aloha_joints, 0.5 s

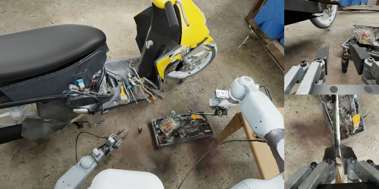R joints 52 38 -105 71 30 -8 -70, 536 -412 407, 1 5 -100, 100 1 2, 9. L joints 67 -59 4 -69 -26 -35 18, 455 102 169, 76 -64 -9, -64 -77 -1, 34. Camera 50 -22 1434, 48 3 -88, 10 -100 2
[1.167, -1.026, 0.076, -1.210, -0.459, -0.607, 0.310, 0.33, 0.906, 0.669, -1.838, 1.248, 0.518, -0.134, -1.220, 0.09]

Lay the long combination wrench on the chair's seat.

[1.167, -1.026, 0.076, -1.210, -0.459, -0.607, 0.310, 0.34, 1.215, 0.480, -1.879, 1.254, 0.486, -0.356, -1.453, 0.00]
